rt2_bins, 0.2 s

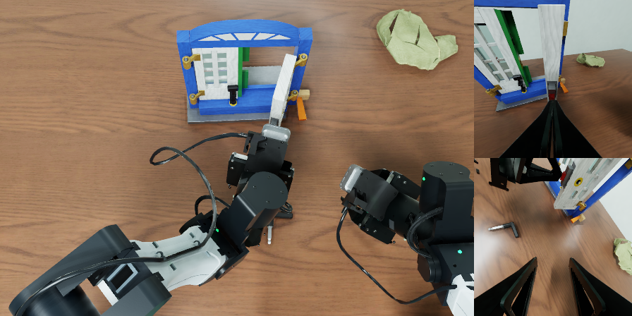R 266 -160 120, 59 47 -66, 79 -50 35, 45. L 346 -20 134, 91 -26 -32, -27 -96 0, 0. Camera 34 36 901, 34 0 -94, 0 -100 0

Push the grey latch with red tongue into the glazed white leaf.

0 128 128 128 128 128 128 126 131 127 129 128 128 128 255
